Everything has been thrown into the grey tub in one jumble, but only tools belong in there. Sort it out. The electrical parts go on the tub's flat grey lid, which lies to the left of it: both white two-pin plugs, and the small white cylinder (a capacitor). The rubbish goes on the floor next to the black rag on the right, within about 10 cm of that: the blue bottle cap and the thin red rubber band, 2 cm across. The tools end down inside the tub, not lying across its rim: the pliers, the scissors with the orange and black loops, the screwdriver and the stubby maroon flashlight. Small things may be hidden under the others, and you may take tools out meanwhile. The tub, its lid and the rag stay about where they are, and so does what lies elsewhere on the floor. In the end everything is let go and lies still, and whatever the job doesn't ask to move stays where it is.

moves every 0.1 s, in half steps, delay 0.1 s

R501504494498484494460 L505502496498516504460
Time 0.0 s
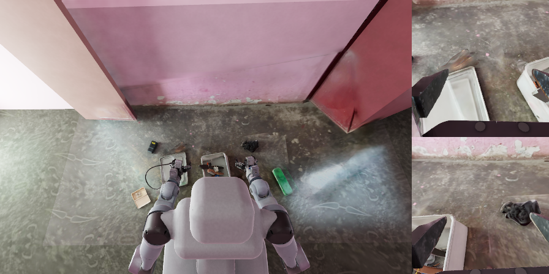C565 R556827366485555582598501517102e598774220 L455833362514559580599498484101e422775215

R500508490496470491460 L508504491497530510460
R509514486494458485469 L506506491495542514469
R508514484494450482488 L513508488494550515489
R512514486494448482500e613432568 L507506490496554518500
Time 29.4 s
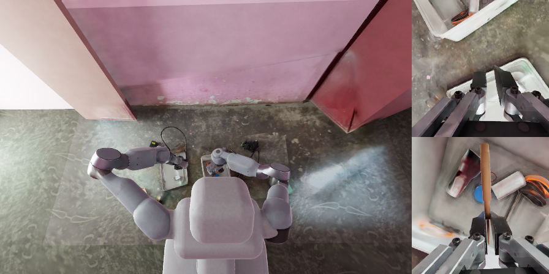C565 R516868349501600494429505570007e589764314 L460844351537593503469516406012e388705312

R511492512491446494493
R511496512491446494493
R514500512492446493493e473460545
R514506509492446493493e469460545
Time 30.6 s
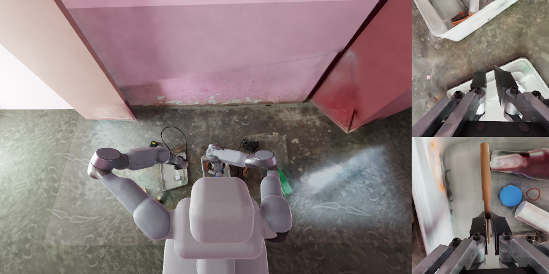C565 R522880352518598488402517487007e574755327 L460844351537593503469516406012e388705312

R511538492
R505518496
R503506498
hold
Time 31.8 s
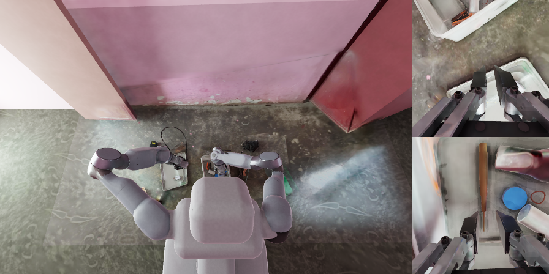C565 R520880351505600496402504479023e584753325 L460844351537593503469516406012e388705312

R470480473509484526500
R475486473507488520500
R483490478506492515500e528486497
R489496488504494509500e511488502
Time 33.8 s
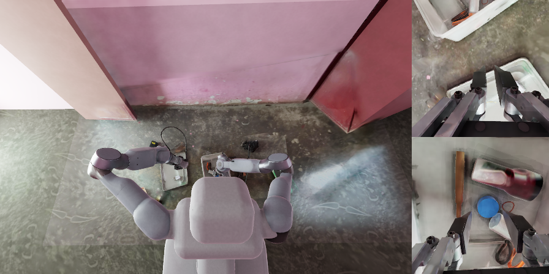C565 R514883347489599503405490470042e591753323 L460844351537593503469516406012e388705312

R499522496
R496512495
R495506494
R496502495
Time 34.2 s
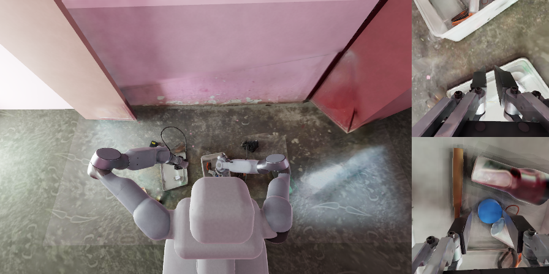C565 R514885347489599503405490470042e589754323 L460844351537593503469516406012e388705312

R496500495
R496500495
R496500495
R496500495
R496500495
R498500497
R498502497
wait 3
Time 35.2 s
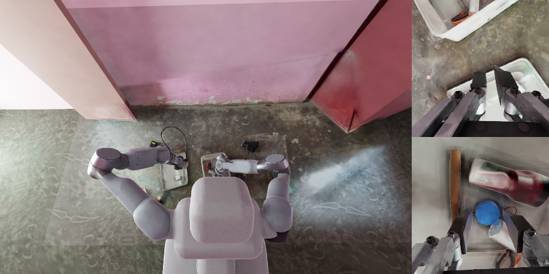C565 R514885346489599503405490469042e589754323 L460844351537593503469516406012e388705312

hold
R500500500500500500460 L500500500500500500529
R500500500500500500460 L500500500500500500529
R500500500500500500470 L500500500500500500519
R500500500500500500472
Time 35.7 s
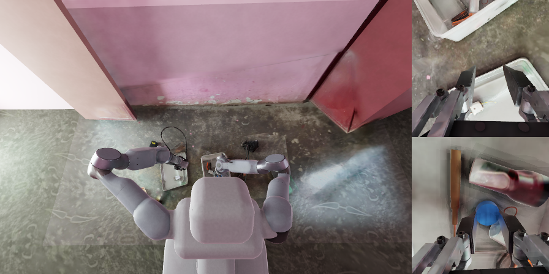C565 R514885346489599503405490469028e589754323 L460844351537593503469516406039e388705312

R500500500500500500472
R500500500500500500472
hold
R502488499500502500490
R503476500500506500490
R505458504501512502490
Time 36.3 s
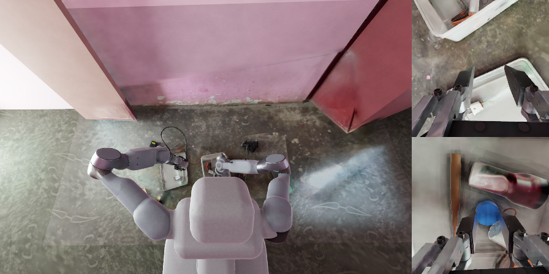C565 R514883345489599502405490471028e591753323 L460844351537593503469516406039e388705312

R506446505501516502490
R508426504501520502490 L531510502499502506500
R510408507501524502490 L564520502497504510500
R535400527501530502490 L601526502494508512500
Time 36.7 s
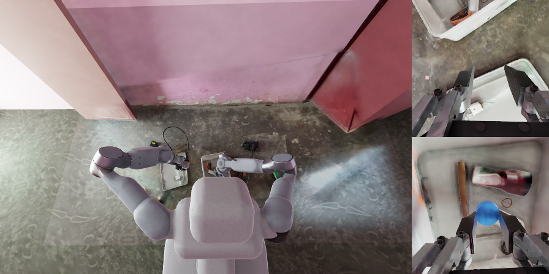C565 R517870345490599504401491485028e599748321 L467846351534594502468513406039e394707318

R555402544501532502490 L610534503494506515500
R579432566501534502490 L618536505494508515500
R586458578502534503490 L614542503492508516500
R599482586503536500490 L605550507495506514500
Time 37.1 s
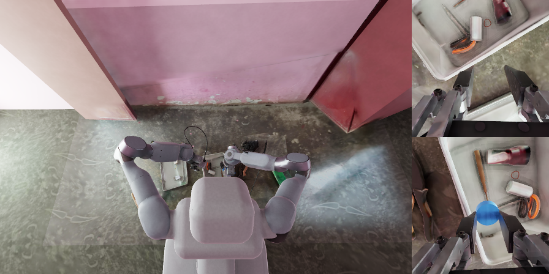C565 R531856356490599505401490509028e610741318 L490854351522597494462503408039e415715332

R601492589502538499490e534492475 L594556510496504511500
R601496589502538499490e526498478 L560566507498502507500
R602498584502536499490 L537572510
R602508584502536499490 L506566505e518564487
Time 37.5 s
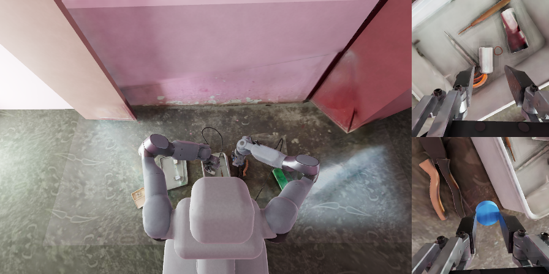C565 R551855372492599508406490534028e616739315 L505866352518598492460500409039e432725337

R602516586502536499490 L498556504e505556484
R588544579502528499490 L497530502
R571570569500520500490 L500510503
R542588543499510498490
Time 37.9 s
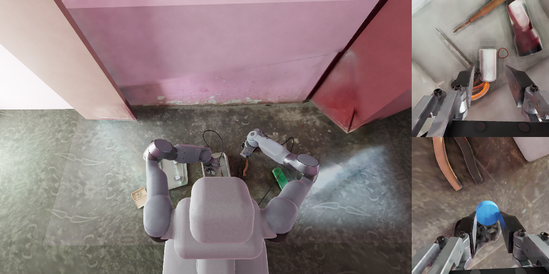C565 R568866389494599511415489551028e611743316 L505873352517598492460500408039e434733336

R529592529
R510584510
R509572506 Le490512493
R509552506 Le487514492
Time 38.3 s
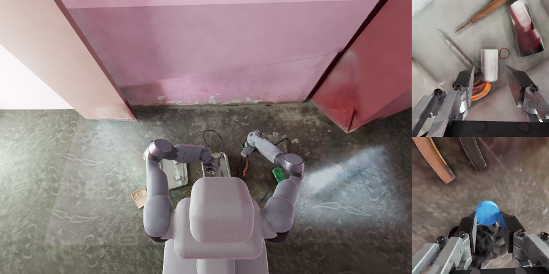C565 R569881393494599511415490552028e601750319 L505873352517598493459500409039e434734335

R507540502
R508520501
R506506501 L496500501
R504500502 L496500501
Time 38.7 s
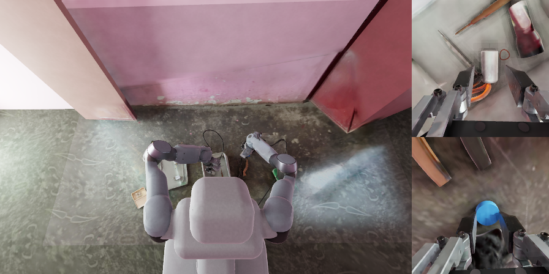C565 R570885393495599510416490553028e597753320 L505873352517598492460500408039e433735334

hold
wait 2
R500498500500500500514 L502518499
R500498500500500500514 L502534496
R501474494496502505512 L505544494
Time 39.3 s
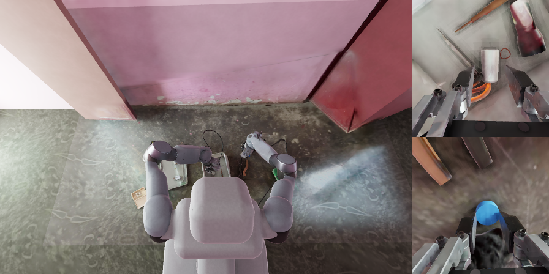C565 R569885393495599510415490553038e599752319 L506876352517598493460500408039e434737334

R502448486494506509500 L505548496
R498424464492508513500 L503538498e511538484
R484414438490510517500 L502528499e504532485
R474414417489510518500 L504514499
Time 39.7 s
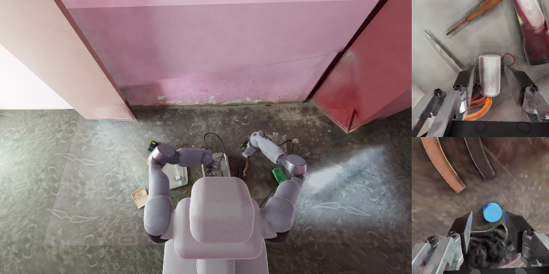C565 R570873384487599504420487559041e610746314 L506884351517598493460500409039e437743332

R469414408489508518500 L503504500
R468420407489508518500
R470424410489510518500
R475434419490508517500
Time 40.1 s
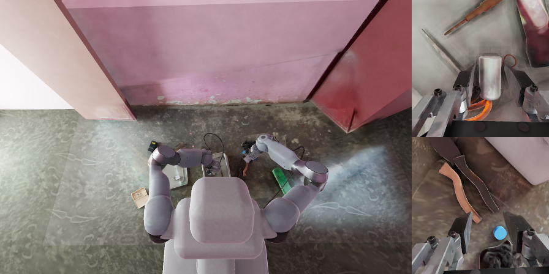C565 R564857365474597497427483566041e625738304 L506884351517598493460500408039e437745331

R480444430492506513500 Le491512492
R485456444493504510500 Le490514490
R488464454494504509500
R495480476
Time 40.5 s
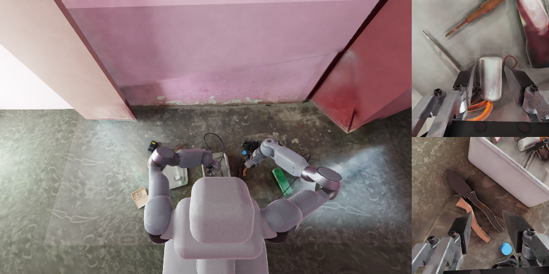C565 R561847352466594493431480570041e633733296 L507884351517598493460500409039e436746330

R500492493
hold
hold
hold
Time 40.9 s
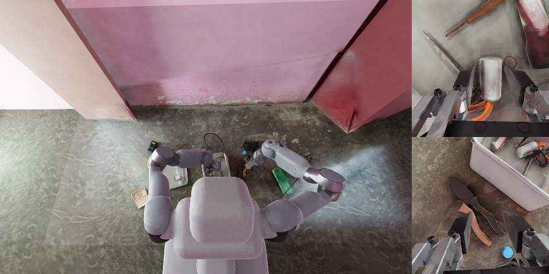C565 R561847352466594493431480570041e634733295 L507884351517598493460500408039e436746330

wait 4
R500500500500500500490 L498500501500498500460
R500502500500500500490 L498500501500498500460
R500502500500500500493 L500500500500500500473
L503500500500500500475
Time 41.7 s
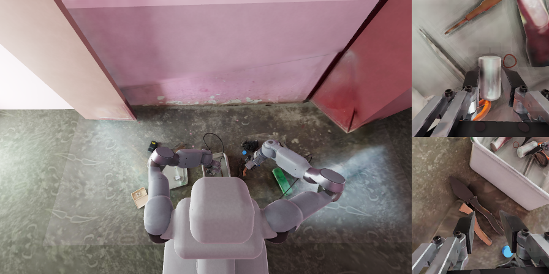C565 R561847352466594493431480570032e634733294 L506884351517598493460500408025e436746330

L503500500500500500475
L503500500500500500475
hold
L503488500
L502476499
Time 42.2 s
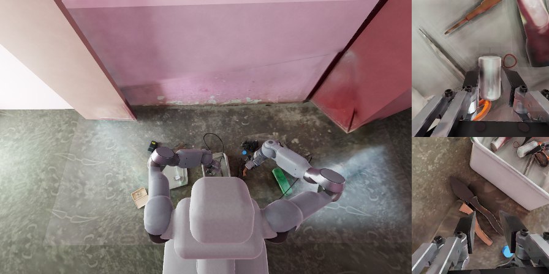C565 R561847352466594493431480570032e634733294 L506884351517598493461500408025e435745330

L503456500
L503444500
R469510498499492496500 L504418502
R439518495498484491500 L500400500
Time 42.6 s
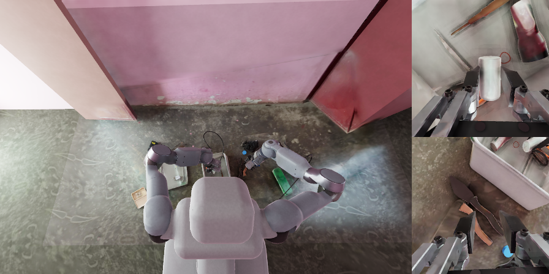C565 R560848352467594492430482569032e631734297 L506873351516598492461499408025e429738332

R404524492500476490500 L477388502
R397530492500474487500 L456386498
R387534489498472487500 L418416496
R390536492499472486500 L396444495
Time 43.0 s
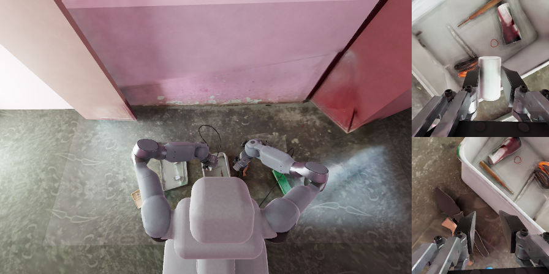C565 R539854350478596486417489555032e618742309 L496852352517598493461500408025e416725330

R391536494499472486500 L374476491
R392538493499472486500e382548555 L375490493
R404544494500476487500e384544541 L371498491
R410550490497480490500 L371498494
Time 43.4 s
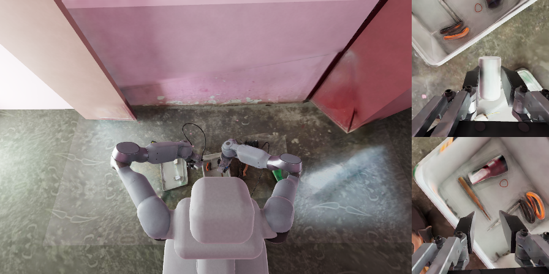C565 R515862349490598483407497537032e596751321 L470849350517598493460500408025e399716321

R442558489498488491500 L372500495
R462562489 L372500495
R489558488 L370512497
R497550490 L372522498
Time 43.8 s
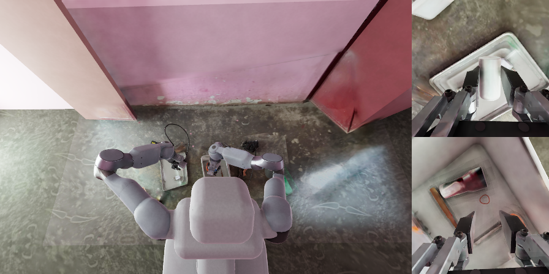C565 R505873347494598483405500532032e582757323 L444850349518598492460500408025e388713311

R505528496 L390556499
R505510496 L409588498
L445602493
L469604495
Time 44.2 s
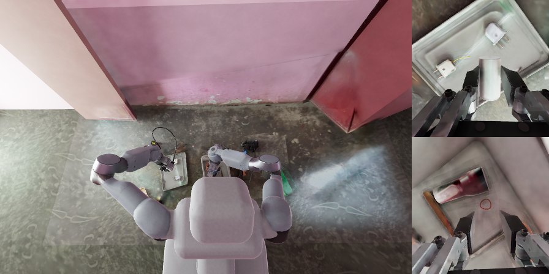C565 R506877346495598482405501532032e579759323 L427868349517598493460500408025e388720310

L490590497
L490576497
L496554501
L497540500
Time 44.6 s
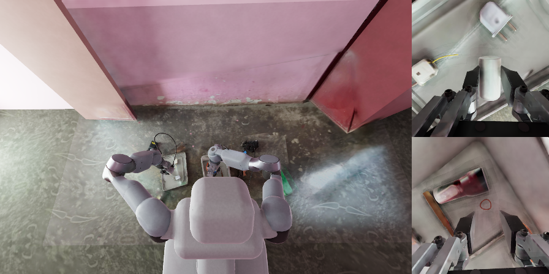C565 R506877346495598482405501532032e579759323 L426882349517598492460500408025e393729313

L497520502
L498506501
hold
hold
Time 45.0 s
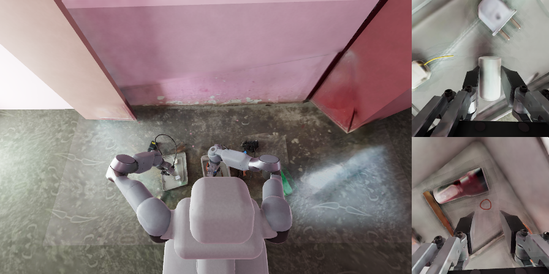C565 R506877346495598482405501532032e579759322 L426883349517598492460500408025e395731313

R499514498 L500500503500500500518
R500528497 L500500503500500500518
R501538492 L498476504500498497515
R503540490 L497450502500498497505
R503532490 L503418510502496496500
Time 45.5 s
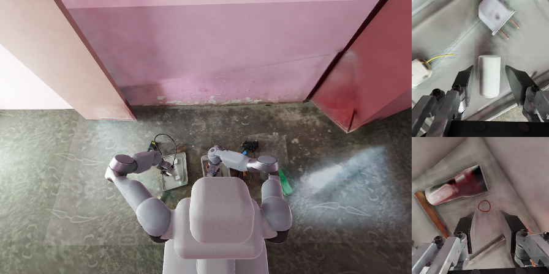C565 R505883346494598483405500532032e576761322 L424876350518598493462500408042e391725311

R504524492 L516398511502494493500
R502516496 L524394509502494493500
R500512497 L530398510502494493500
R502508496 L533412511501496492500
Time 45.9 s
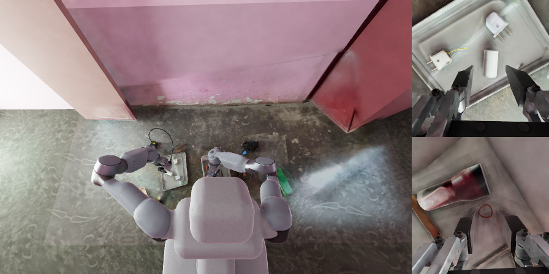C565 R505886345494598483405500532032e575762321 L427859351521598495466502406042e384716306

R502504496 L527424510502496493500
R502504496 L516458505
R502504496e504508492 L508484501
R502504496e504508492 L503498498
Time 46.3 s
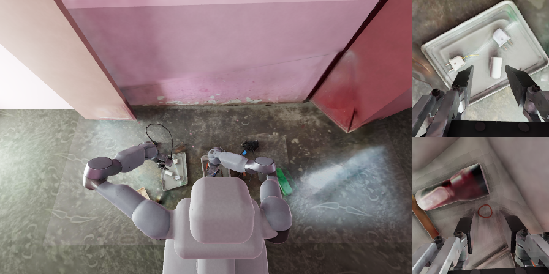C565 R505886345495598483405500532032e574763321 L430849352524597496468504405042e381711302

R502504496
R502504496
R502504496
R502504496
R502504496
R502504496
R502504496
R502504496498502501468
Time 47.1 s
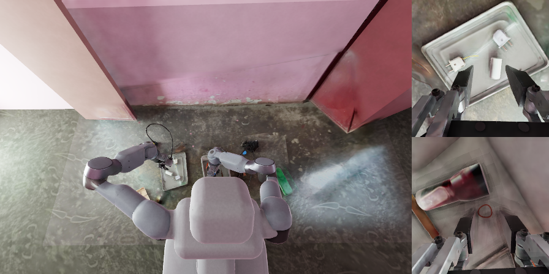C565 R506886345495598482405501532027e575763320 L430849352524597496468504405042e381711302

R502504496498502501468
R498500497501502502479
R498500497501502502482
R496500498500500503482
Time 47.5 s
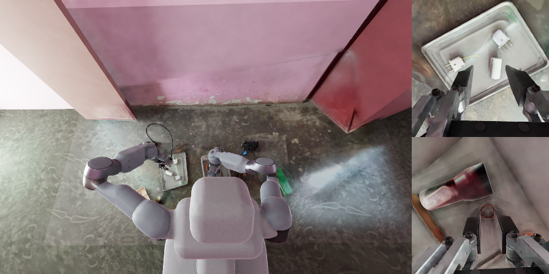C565 R505886345494598483405500532018e575763320 L430849352524597496468504405042e381711302

R503502500500500500482
R505490504
R505480504
R508468507
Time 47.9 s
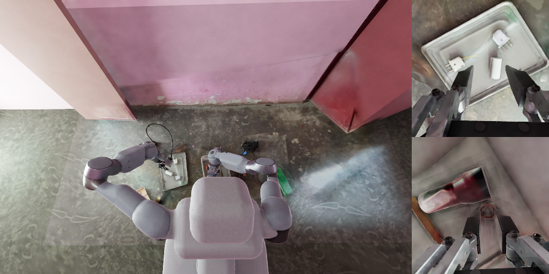C565 R506885344495598483405500532018e576762320 L430849352524597496468504405042e381711302

R507458512
R510448517
R514440519
R516444518
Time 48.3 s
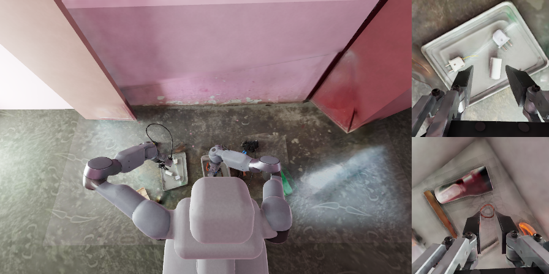C565 R508875346495598482405501532018e581759322 L430849352524597496468504405042e381711302

R513448518
R507470510
R502488506
hold
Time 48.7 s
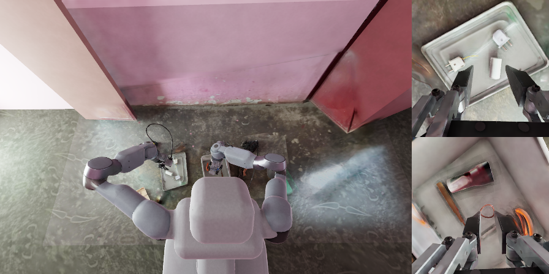C565 R510869349494598483405500532018e585756323 L430849352524597496468504405042e381711302

R504498502
hold
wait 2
R506464508502506499490
R512430516503510498490
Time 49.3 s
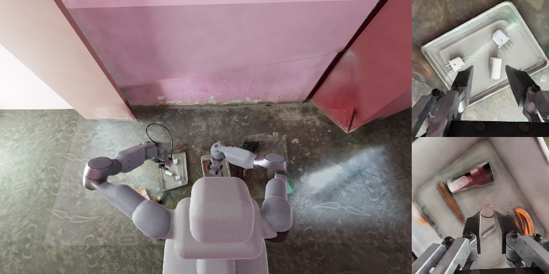C565 R512865349495598483406501535018e589753323 L430849352524597496468504405042e381711302

R545428544509512498490
R580444558510514497490
R611470562510518493490
R609486563509516496490e560460490
